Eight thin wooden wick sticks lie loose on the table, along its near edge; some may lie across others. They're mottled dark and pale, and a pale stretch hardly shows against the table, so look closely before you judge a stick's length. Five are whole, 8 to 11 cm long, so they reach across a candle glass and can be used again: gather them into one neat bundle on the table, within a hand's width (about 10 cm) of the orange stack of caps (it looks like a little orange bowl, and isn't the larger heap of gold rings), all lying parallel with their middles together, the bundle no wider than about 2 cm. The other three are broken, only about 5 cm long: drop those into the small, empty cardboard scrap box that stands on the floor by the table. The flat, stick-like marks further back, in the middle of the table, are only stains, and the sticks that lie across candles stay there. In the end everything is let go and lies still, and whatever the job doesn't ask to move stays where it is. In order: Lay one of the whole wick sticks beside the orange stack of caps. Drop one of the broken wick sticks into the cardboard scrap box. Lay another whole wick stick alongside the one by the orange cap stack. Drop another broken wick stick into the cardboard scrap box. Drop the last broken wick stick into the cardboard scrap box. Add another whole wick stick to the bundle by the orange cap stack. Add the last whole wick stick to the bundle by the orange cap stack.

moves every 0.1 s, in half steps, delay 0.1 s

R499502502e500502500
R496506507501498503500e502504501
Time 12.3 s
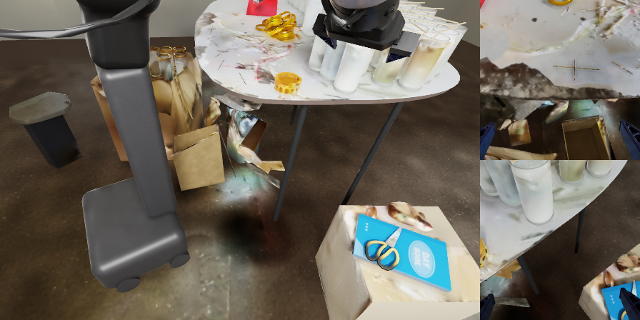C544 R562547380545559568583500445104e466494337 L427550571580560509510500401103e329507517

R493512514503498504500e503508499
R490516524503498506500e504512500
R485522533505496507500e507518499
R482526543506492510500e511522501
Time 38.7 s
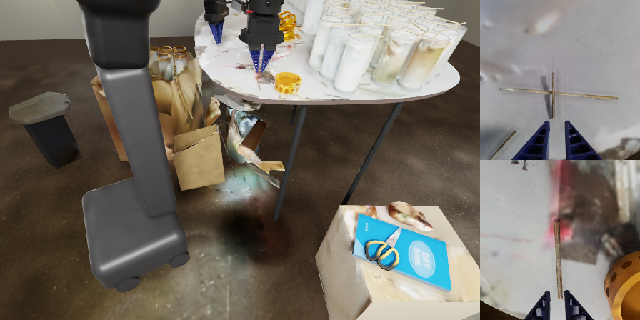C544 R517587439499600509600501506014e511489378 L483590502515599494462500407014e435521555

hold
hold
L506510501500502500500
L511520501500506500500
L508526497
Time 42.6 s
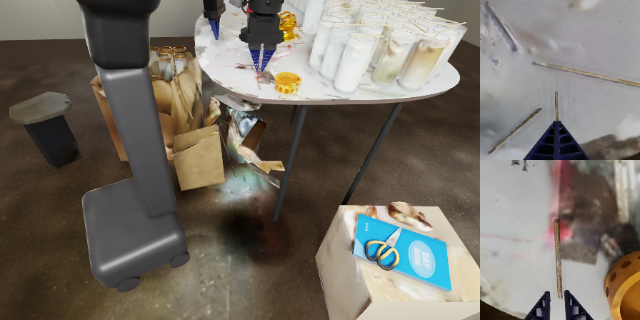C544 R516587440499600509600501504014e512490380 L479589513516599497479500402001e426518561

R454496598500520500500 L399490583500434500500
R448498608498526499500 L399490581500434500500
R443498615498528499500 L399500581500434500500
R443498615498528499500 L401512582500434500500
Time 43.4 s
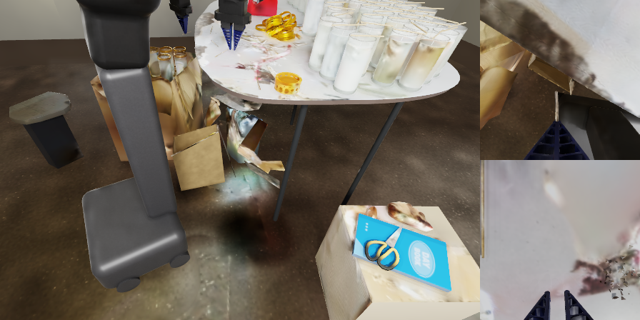C544 R494586482501600506594501466014e513493424 L444597544512599512568500427001e385503568

R462516591498524499500 L484546505497476501500
R469522572500520500500 L490516502499494502500
R485516537500512500500
R496506512
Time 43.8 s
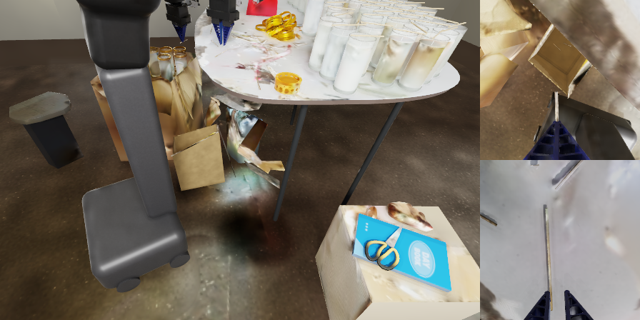C544 R486589499502600505588500452014e506495442 L440605546510599513579500438001e384507568

Re496492503
Re496492503
hold
hold
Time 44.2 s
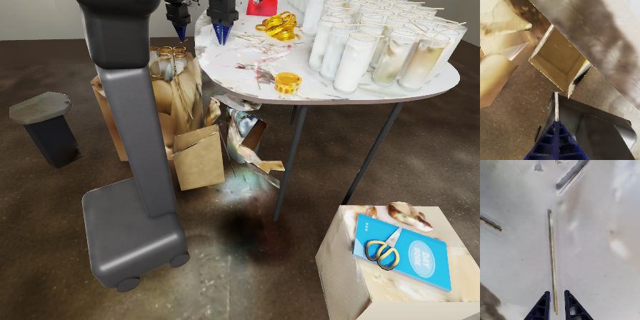C544 R486589499502600505587500451014e505494443 L440605546510599513579500438001e384507568

hold
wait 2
L501500498500500500515
L500500500500500500515
L500500500500500500511
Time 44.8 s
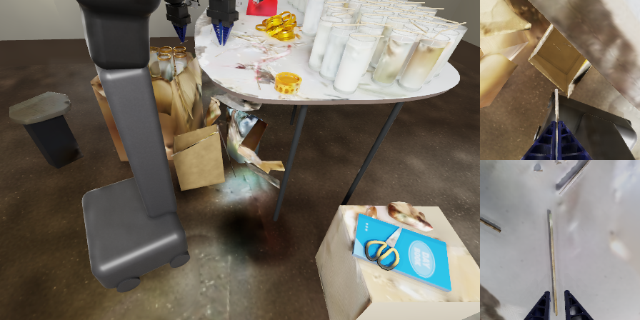C544 R486590499502600505587500451014e505495443 L440605545510599513578500438009e384507568

hold
hold
hold
hold
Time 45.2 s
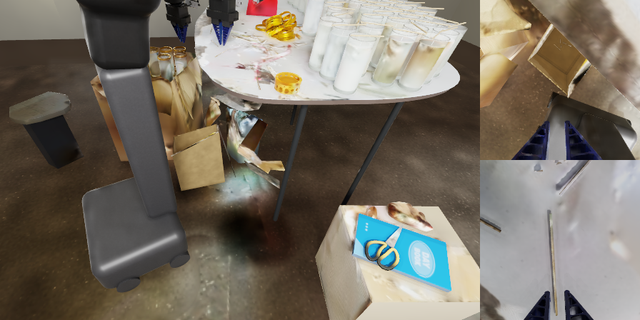C544 R486590500502600505587500451014e505494443 L440605545510599513578500438014e384507568

hold
hold
L506468505499488502500
L512438508496476503500
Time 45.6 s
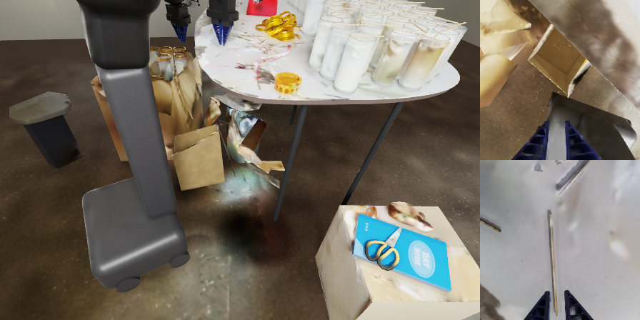C544 R486590500502600505587500451014e505494443 L440604545509599512580501439014e384506568

L540418527498466499500
L554414539497460501500
L581438556498458499500
L597470564496458498500
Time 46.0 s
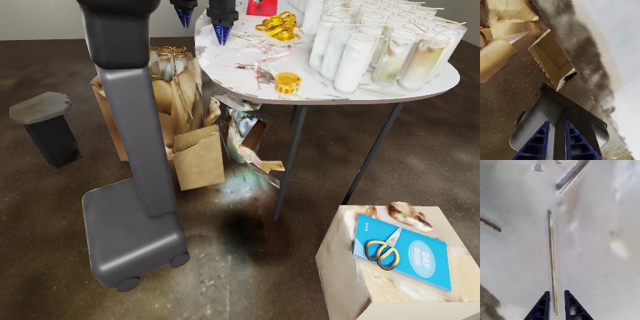C544 R486590500502600505587500451014e505494443 L447590551503599511592501461014e388502569

L594498562496458500500
L589510560496458500500
L572514549495466502500
L558512544496470500500
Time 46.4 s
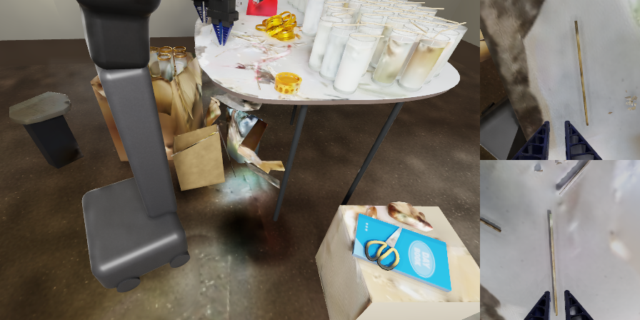C544 R486590500502600505587500451014e505494443 L465589562501600508599500488014e401510569

L533506524498484499500
L510502507
hold
hold
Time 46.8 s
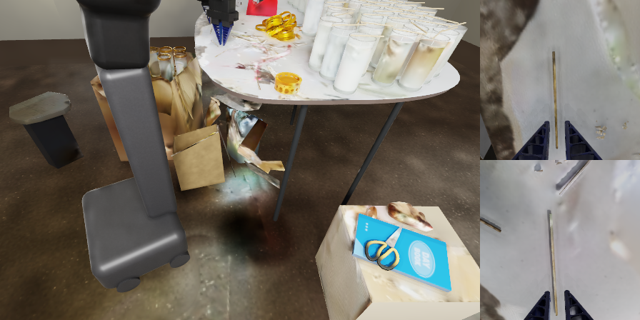C544 R486590500502600505587500451014e505495443 L471590566500600507600500498014e407513568

R497512501 L499510502
R496522503500498500500 L498522504
R497528501 L496528503
R499528502 L496526500
R500522500 L498520499
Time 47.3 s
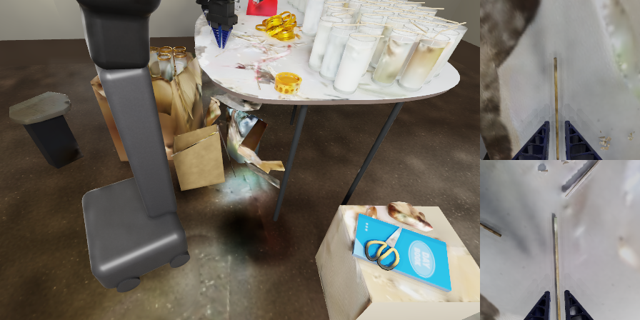C544 R485594500502600505588500452014e504496444 L470594567500600507600500499014e406515568

R501516498e494496508 L500516500
R501512498e494490508 L500512500
R503508499 L500510500
R501506498 L501508498
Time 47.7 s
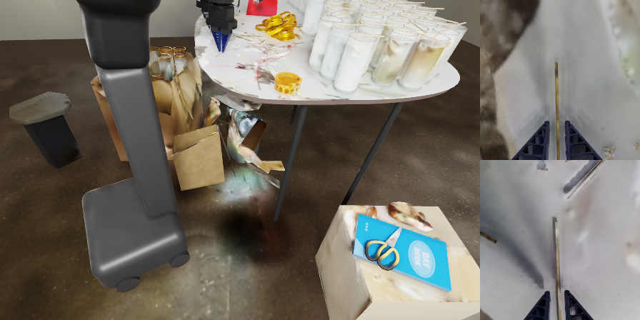C544 R485597500502600505588501452014e503496445 L470597567500600507600500499014e406516568

R500504500 L501506498
L500504500
L500504500
L500504500
L498504499
L498504499
L498504499
L498504499
L498504499
R500502500500500500486 L498504499499502502486
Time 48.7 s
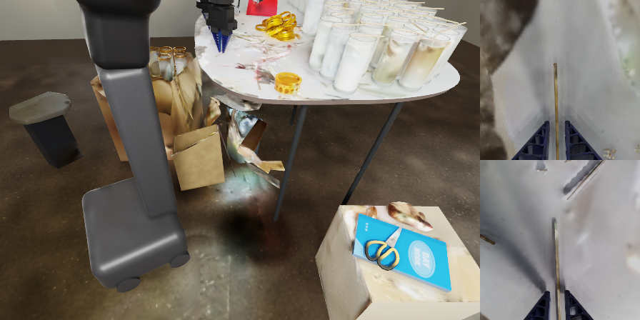C544 R485597500502600505588500452014e503496446 L470597567500600507600500499014e407516568

R500502500500500500486 L498504499499502502486
R498502499500500500495 L496504498499500502495
R499502497 L496504498
R499502497 L496504498
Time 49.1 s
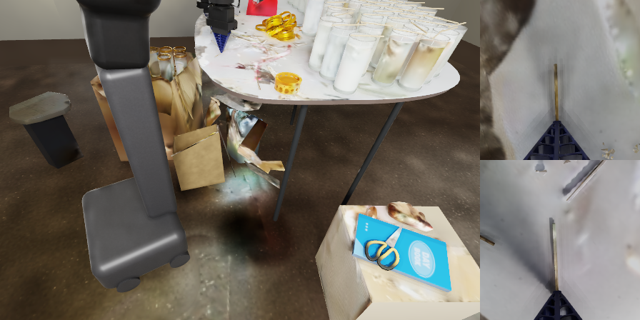C544 R485597500502600505588500452001e503496446 L471597567500600507600500498001e407516568

R498502499 L496504498
R501490498 L498490499
R502478496 L499478497
R513462493 L513462500
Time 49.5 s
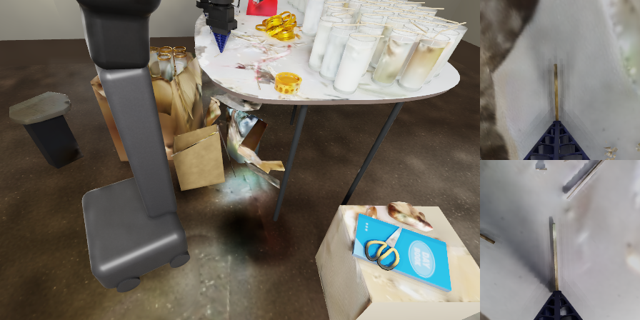C544 R485596500502600505588500452001e503496445 L470596567499600507600501498001e407516568

R521456490 L525456499
R514472494 L522472500
R503490499 L509490500
hold
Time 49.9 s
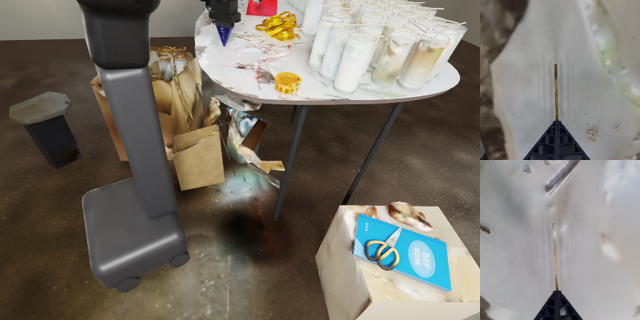C544 R488590499502600505588500452001e505492442 L473590567500600507600501498001e410514567

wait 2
R517484468500488500500 L509486469
R536474435500478500500 L516476439500498500500
R555478402500470500500 L527476401
R558490384500466500500 L528484386501498498500
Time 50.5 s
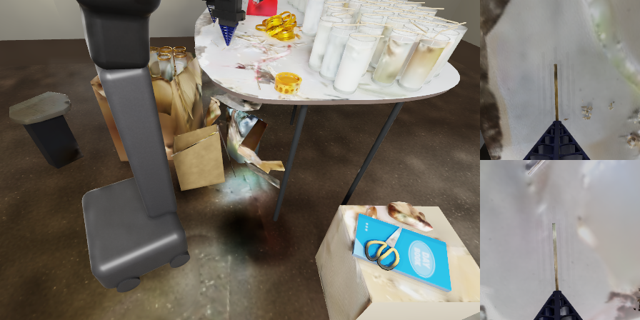C544 R493587490502600505593501462001e509489433 L475588559499600507600501500001e413514567

R561502374498466499500 L530494378
R558506375498464499500 L529500380500498500500
R561508374499464502500 L530502378e572496470
R561508374499466502500 L529500380501498498500e576490463
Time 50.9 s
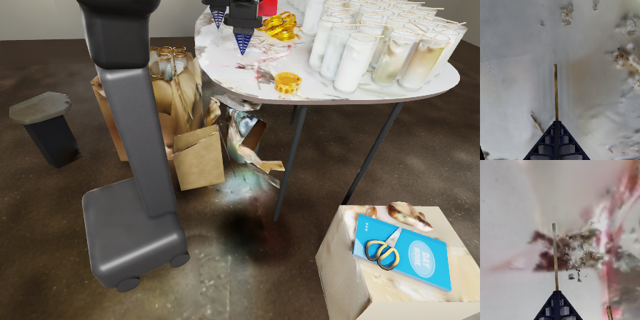C544 R506586465501600506599500488001e515486409 L481587534499600507600501504001e424517562

R555516385500474500500 L528500381501498498500
R548524394500482500500e486520396 L527504379500498500500
R531540428499492502500e495532436 L526516394
R515552463 L523526408e560498445
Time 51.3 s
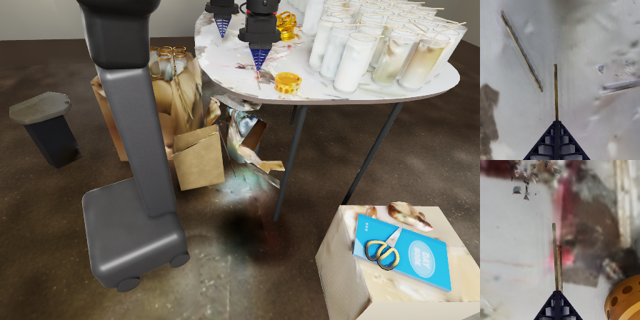C544 R517590443500600506600500506001e514488387 L486588510499600507600500506001e439518553

R506536489 L512540446e535496467
R501518494 L508546477
R501506498 L502532496
R501504498 L499516497
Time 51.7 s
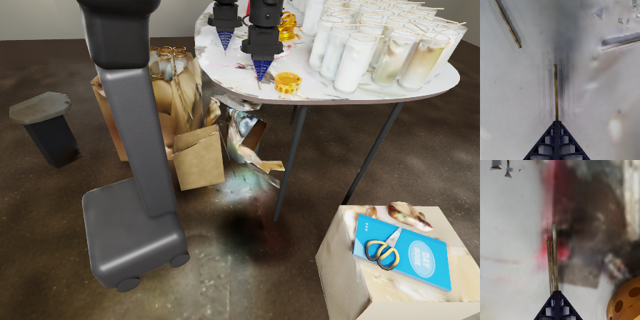C544 R518595441499600506600500506001e514491384 L489595500499600507600500505001e446519546

R501504498e502512496 L503504499
Re502512496
hold
hold
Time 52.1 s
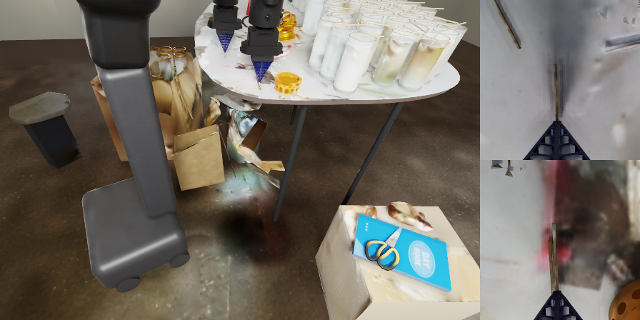C544 R518596440499600505600501507001e514493384 L489596500499600507600501506001e446520546

hold
hold
hold
hold
hold
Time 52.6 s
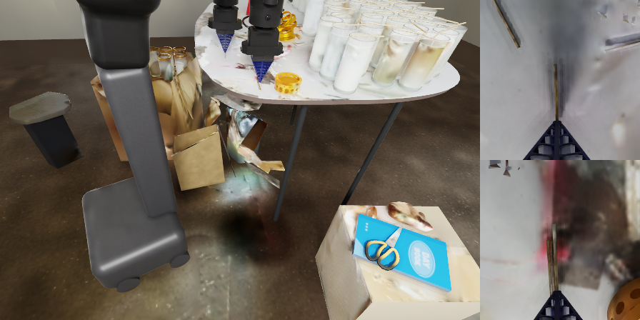C544 R518596440499600506600500506001e514493384 L489596500499600507600500506001e446520546

L500500500500498500514
R502498501 L500500500500498500509
R502498501 L500500500500500500506
R500500500
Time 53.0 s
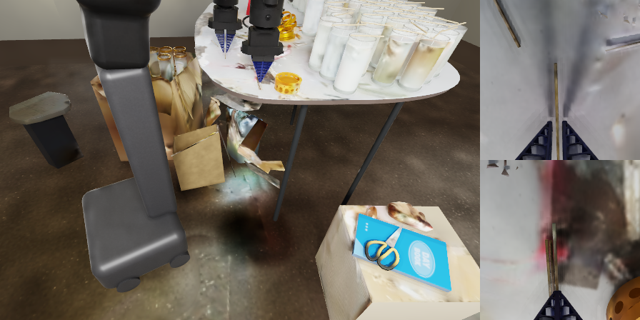C544 R519596440499600505600500506001e514493384 L489596500499600507600500506010e446519546

R498500499500500500514 L495464509
R498500499500500500509 L489428517e493444519
R500500500500500500506 L470428559504500497512e461436549
L448450595504500497512
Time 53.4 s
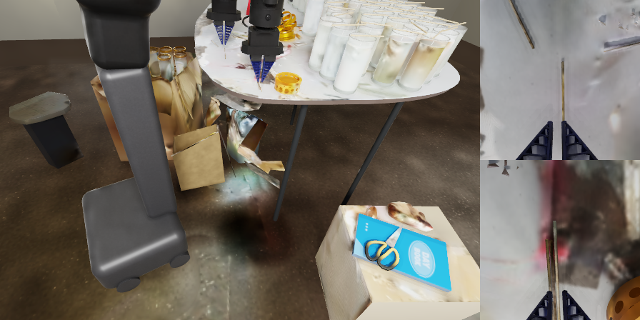C544 R518596440499600505600500506010e514492384 L487588503499600507600501507012e443514550

R493468514 L430476613504500502516
R484436530 L428490613504500502510
R465444576503498499505 L428496613502500501506
R446470609503498499505 L428496613503500499500
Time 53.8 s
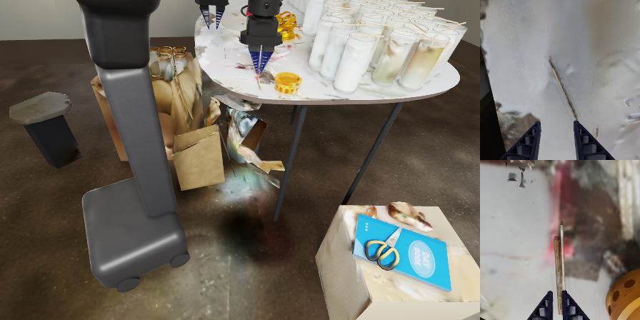C544 R516589445499600505600501505011e514490388 L474583526499600509600500507029e425506562

R435488622 L427496615
R439494622 L426496612
R437498621503498499500 L428496613504498502500
R438496623 L428498613
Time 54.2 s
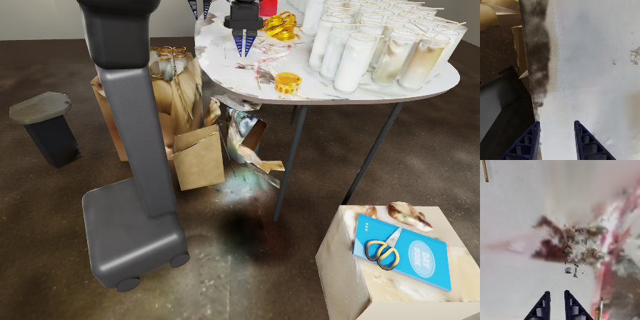C544 R503586469499600506600501506014e516491410 L459582550499599511600500506030e401499568

R438502619503500499500 L429496614
R441508618 L428496616504498500500
R451516594 L437498600
R462520577503500499500 L446498582
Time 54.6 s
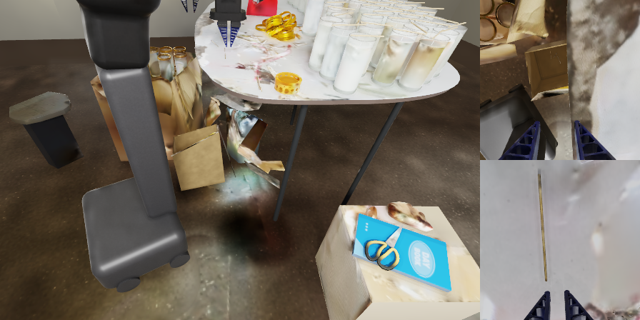C544 R490588492499600508600500507014e511494432 L446581572500599513600500505030e385491567

R481514540 L470500545
R494504515 L487500516
hold
hold
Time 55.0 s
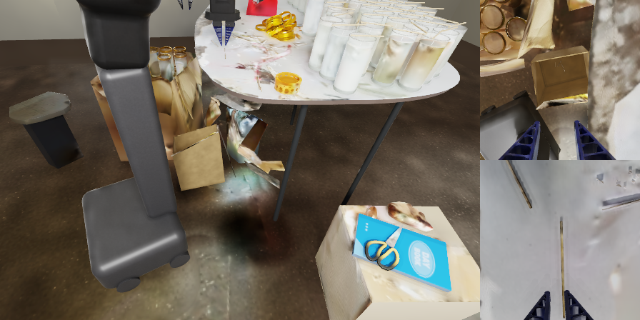C544 R487590499499600508600500507014e507497440 L441581580499599514600500507030e380489565

hold
R504510500
R507520499
R505528496
R503528495499498502500
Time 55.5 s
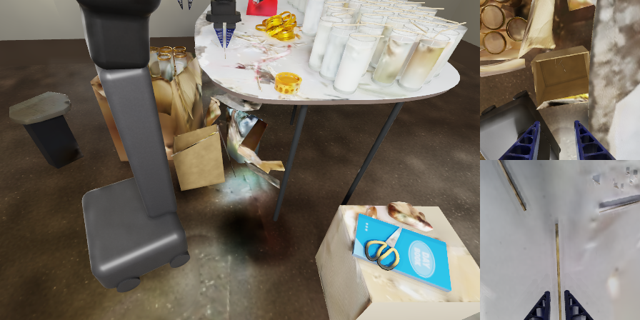C544 R488592499500600509600500506014e507498440 L441581580499599514600500507030e380489565

R502522496
R501516498
R498512499
R498510499
